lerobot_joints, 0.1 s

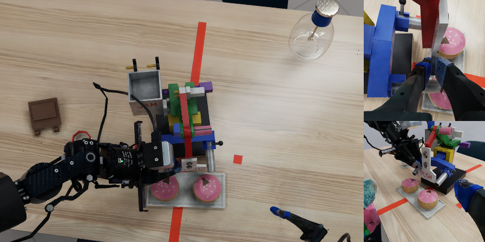R joints -21 60 -52 76 20 5 74, 128 -142 159, 59 81 3, 81 -59 -1, 90. L joints -26 -41 67 86 -25 -28 5, 236 5 93, 18 -78 -60, -98 -21 -3, 5. Camera 60 -25 895, 32 4 -95, 12 -99 0
{"right_j1.pos": -21.1, "right_j2.pos": 59.6, "right_j3.pos": -51.9, "right_j4.pos": 76.0, "right_j5.pos": 20.0, "right_j6.pos": 5.3, "right_j7.pos": 74.3, "right_grip.pos": 98, "left_j1.pos": -25.8, "left_j2.pos": -41.0, "left_j3.pos": 67.1, "left_j4.pos": 85.5, "left_j5.pos": -25.2, "left_j6.pos": -27.9, "left_j7.pos": 5.1, "left_grip.pos": 5}

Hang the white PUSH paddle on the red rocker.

{"right_j1.pos": -21.1, "right_j2.pos": 59.6, "right_j3.pos": -51.9, "right_j4.pos": 76.0, "right_j5.pos": 20.0, "right_j6.pos": 5.3, "right_j7.pos": 74.3, "right_grip.pos": 100, "left_j1.pos": -26.1, "left_j2.pos": -41.1, "left_j3.pos": 66.8, "left_j4.pos": 85.7, "left_j5.pos": -25.2, "left_j6.pos": -28.0, "left_j7.pos": 4.7, "left_grip.pos": 0}
